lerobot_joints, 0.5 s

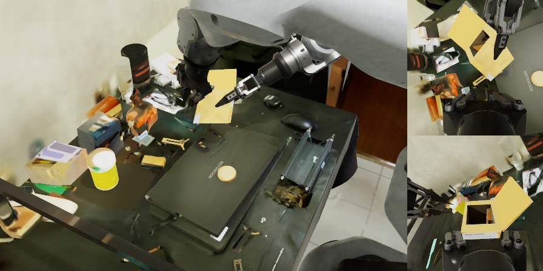R joints -32 39 -30 110 102 -10 15, 495 -14 131, 60 65 -47, 24 -71 -66, 64. L joints 126 60 -77 -99 -42 27 30, 539 68 178, 30 -19 -94, -88 32 -35, 19. Camera 159 675 771, 35 -63 -70, -87 -49 0
{"right_j1.pos": -31.7, "right_j2.pos": 38.7, "right_j3.pos": -30.3, "right_j4.pos": 110.4, "right_j5.pos": 102.1, "right_j6.pos": -10.2, "right_j7.pos": 14.6, "right_grip.pos": 72, "left_j1.pos": 125.9, "left_j2.pos": 60.2, "left_j3.pos": -76.9, "left_j4.pos": -99.2, "left_j5.pos": -41.8, "left_j6.pos": 26.9, "left_j7.pos": 29.9, "left_grip.pos": 22}

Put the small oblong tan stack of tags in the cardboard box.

{"right_j1.pos": -31.7, "right_j2.pos": 38.7, "right_j3.pos": -30.3, "right_j4.pos": 110.4, "right_j5.pos": 102.1, "right_j6.pos": -10.2, "right_j7.pos": 14.6, "right_grip.pos": 26, "left_j1.pos": 128.2, "left_j2.pos": 64.5, "left_j3.pos": -74.2, "left_j4.pos": -96.1, "left_j5.pos": -95.1, "left_j6.pos": 42.2, "left_j7.pos": -2.8, "left_grip.pos": 22}
